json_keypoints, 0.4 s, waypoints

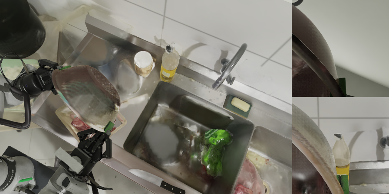R 303 84 547, 98 -16 9, -17 -98 5, 4. L 400 290 588, 51 -74 44, 56 68 48, 4. Camera 219 -83 1176, 33 16 -93, 43 -90 0
{"right": {"points": [184.8, 104.0, 536.4, 304.7, 96.2, 546.6, 300.7, 72.5, 547.7]}, "left": {"points": [338.4, 378.8, 535.1, 406.6, 298.4, 593.7, 393.2, 282.2, 582.1]}}

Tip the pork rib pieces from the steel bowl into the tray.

{"right": {"points": [174.8, 114.0, 508.0, 293.4, 102.8, 525.9, 289.6, 83.3, 527.7]}, "left": {"points": [335.1, 385.9, 509.3, 395.3, 306.9, 577.5, 384.1, 292.8, 568.0]}}
